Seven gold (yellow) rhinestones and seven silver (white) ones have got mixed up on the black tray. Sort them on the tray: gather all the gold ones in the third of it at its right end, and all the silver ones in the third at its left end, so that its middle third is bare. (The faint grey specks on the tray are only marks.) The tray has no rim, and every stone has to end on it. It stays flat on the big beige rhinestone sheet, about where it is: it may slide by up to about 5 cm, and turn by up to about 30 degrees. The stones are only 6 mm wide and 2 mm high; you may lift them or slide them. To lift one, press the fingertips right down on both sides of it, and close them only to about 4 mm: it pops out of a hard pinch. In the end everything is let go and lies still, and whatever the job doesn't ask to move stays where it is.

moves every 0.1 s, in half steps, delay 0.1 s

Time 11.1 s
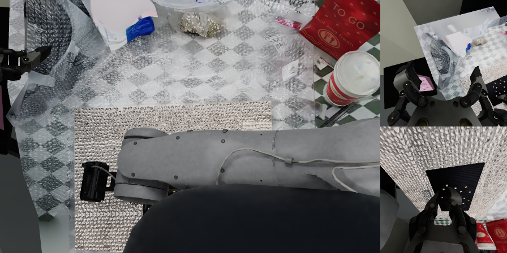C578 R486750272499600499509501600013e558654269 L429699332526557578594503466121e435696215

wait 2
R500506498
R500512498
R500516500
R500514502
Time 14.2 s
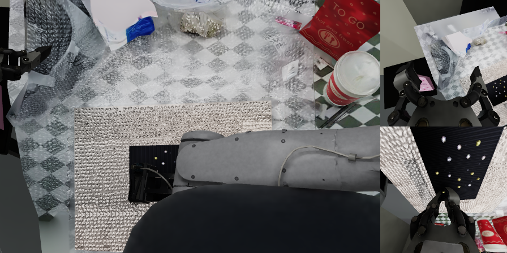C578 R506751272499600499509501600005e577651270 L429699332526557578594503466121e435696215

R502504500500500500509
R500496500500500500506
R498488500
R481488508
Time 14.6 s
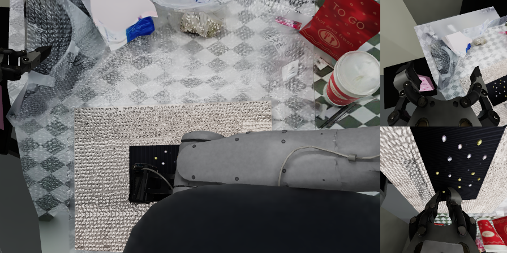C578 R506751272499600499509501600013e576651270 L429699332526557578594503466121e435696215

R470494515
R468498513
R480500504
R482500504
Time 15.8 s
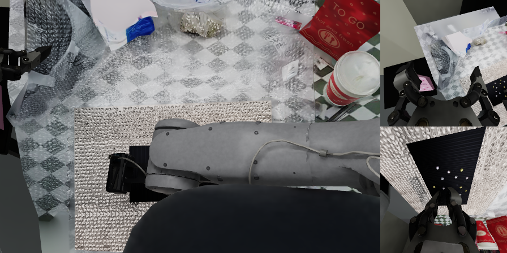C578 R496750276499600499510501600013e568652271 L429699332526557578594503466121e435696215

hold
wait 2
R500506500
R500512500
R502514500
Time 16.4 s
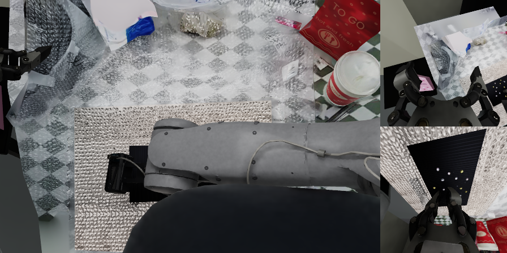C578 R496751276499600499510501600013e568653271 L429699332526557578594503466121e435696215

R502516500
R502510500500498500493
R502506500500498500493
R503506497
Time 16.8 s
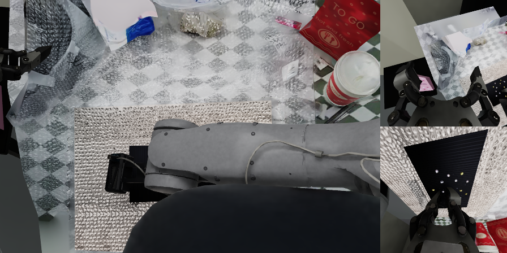C578 R496752276499600499509501600004e567653270 L429699332526557578594503466121e435696215

R503504497
R503504497
R503504497
R503492497
R504478499
R500480502
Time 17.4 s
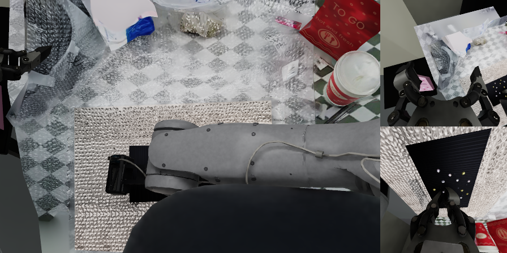C578 R496751275499600498509502600004e567653270 L429699332526557578594503466121e435696215

R497488507
R498496502
R498496502
R498496502
R499496504
R499496504
hold
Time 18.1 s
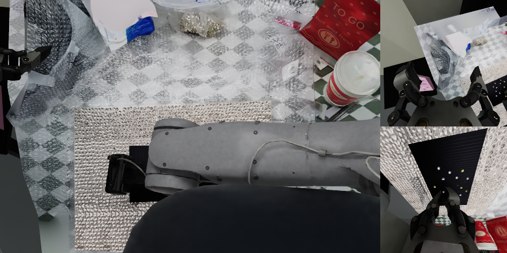C578 R496749276499600499509501600004e567652271 L429699332526557578594503466121e435696215

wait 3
R486498503
R470498504
R448502507
R434506508
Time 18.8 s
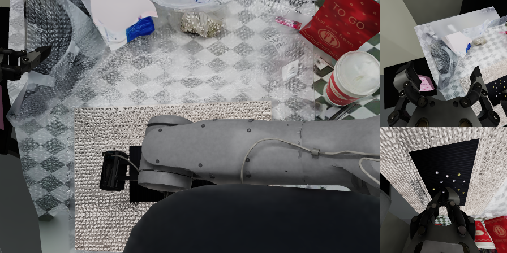C578 R492749278499600499509501600004e563653270 L429699332526557578594503466121e435696215

R440510507
R452512504
R476514501
R491512498
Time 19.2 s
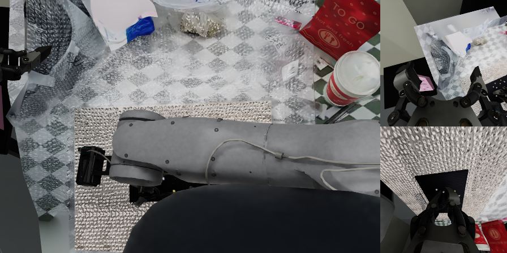C578 R483751279499600499509501600004e555654269 L429699332526557578594503466121e435696215

R499508496500500500510
R500504498500500500510
R500494500500500500507
R500488502
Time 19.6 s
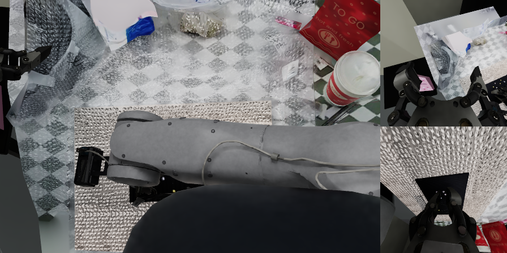C578 R483751279499600499509502600013e554655268 L429699332526557578594503466121e435696215

R505488513
R507494521
R509498523
R506500519
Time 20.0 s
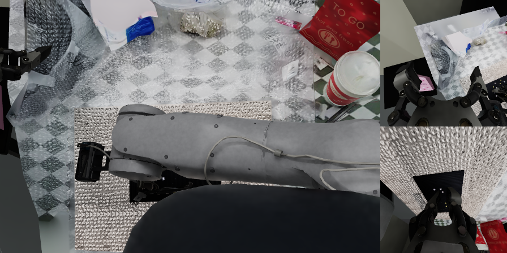C578 R483750281499600498509502600013e555654269 L429699332526557578594503466121e435696215

R506500517
R503500516
R503500516
R505500513
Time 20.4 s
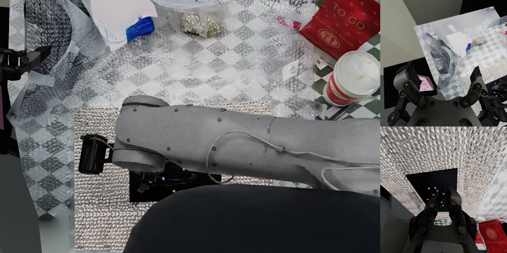C578 R485750285499600499509502600013e555654269 L429699332526557578594503466121e435696215

R502498510
R501500506
hold
hold
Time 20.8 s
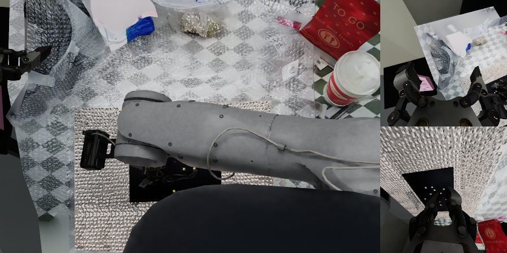C578 R485750286499600499509501600013e555653269 L429699332526557578594503466121e435696215

hold
R500506500
R500514500
R500516498
R500516498
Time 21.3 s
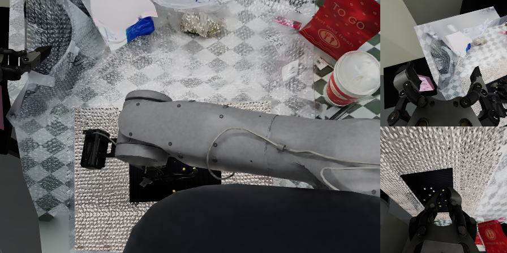C578 R485751286499600499510502600013e555654269 L429699332526557578594503466121e435696215

R500510498500498500493
R502506498500500498493
R501506496
R501504494
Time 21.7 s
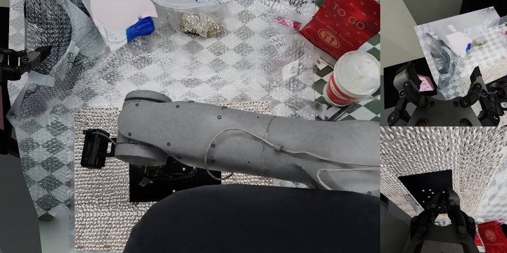C578 R485752287499600499510501600005e554655268 L429699332526557578594503466121e435696215

R501504494
R501504494
R501490496
R501478496
R500480502
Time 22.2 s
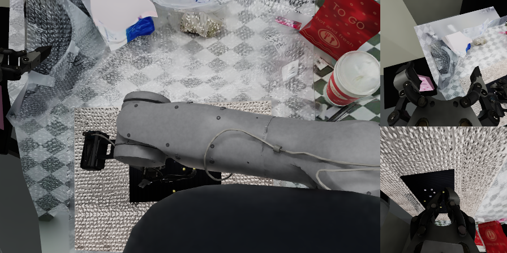C578 R485751286499600498509502600005e554654268 L429699332526557578594503466121e435696215

R499488506
R501496504
R499496504
R499496504
R499496504
R498496502
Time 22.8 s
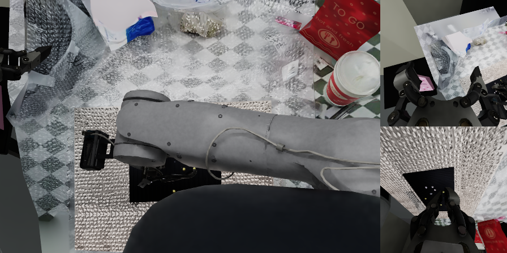C578 R485749286499600498509502600005e555653269 L429699332526557578594503466121e435696215

hold
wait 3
R513500501
R527500502
R551500507
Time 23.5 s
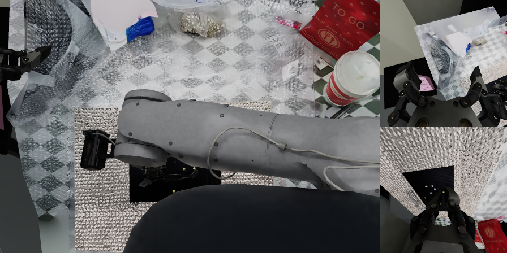C578 R486749286499600498509502600005e557653269 L429699332526557578594503466121e435696215

R567500508
R576504510
R568508510
R550508505
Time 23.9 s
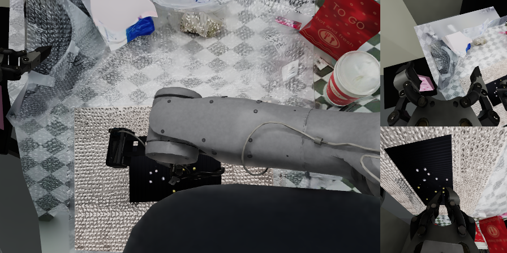C578 R499749287499600498510502600005e568651271 L429699332526557578594503466121e435696215

R540510504
R533512503
R525510503
R512508499
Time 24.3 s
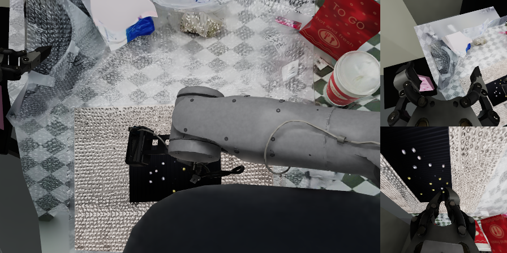C578 R505751288499600498510502600005e573651271 L429699332526557578594503466121e435696215

R504510499
R502508500500498500509
R502506500500498500509
R500496500500500500506
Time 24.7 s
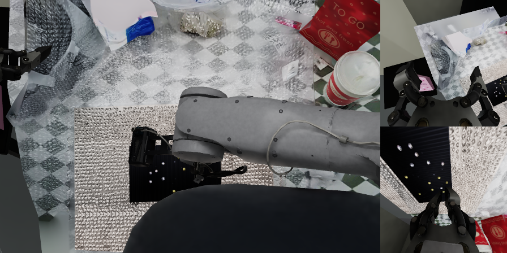C578 R506752288499600498509502600010e574651271 L429699332526557578594503466121e435696215

R500488498
R493488497
R489494498
R487498497
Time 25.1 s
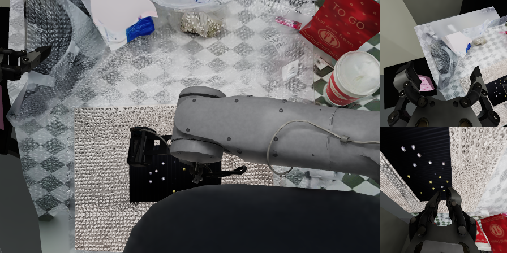C578 R505750288499600498509502600013e573650271 L429699332526557578594503466121e435696215

R487498497
R491500496
R498502498
hold
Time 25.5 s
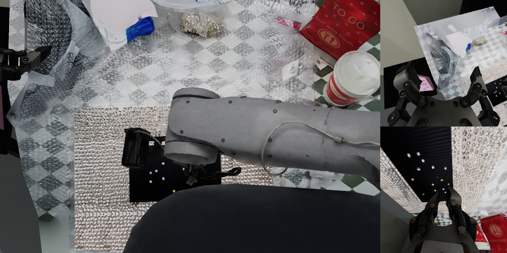C578 R503750287499600499509502600013e572650271 L429699332526557578594503466121e435696215

hold
R500508500
R502514500
R502516498
R502516498
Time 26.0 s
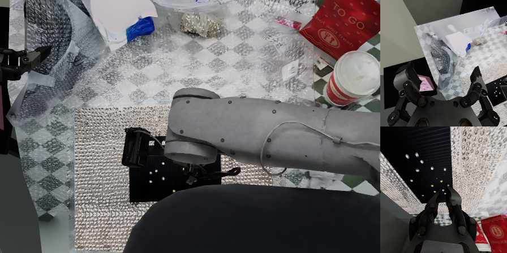C578 R503751287499600498510502600013e572651271 L429699332526557578594503466121e435696215

R502510498500498500494
R502506500500498500494
R503506495
R503506497
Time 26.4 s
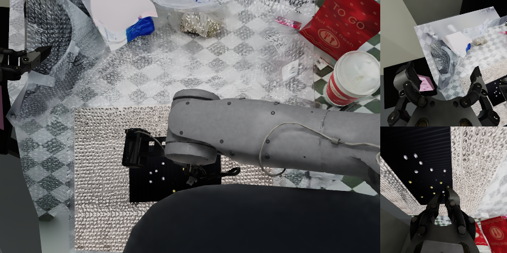C578 R503752288499600499509501600005e571651271 L429699332526557578594503466121e435696215

R503506497
R503506497
R503492497
R503478497
R502480500
R499490504
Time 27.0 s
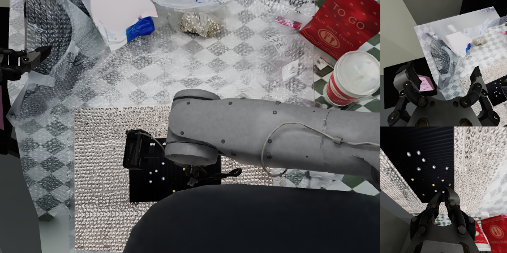C578 R503750287499600498509502600005e572651271 L429699332526557578594503466121e435696215

hold
hold
R486498501
R474496502
R447496499
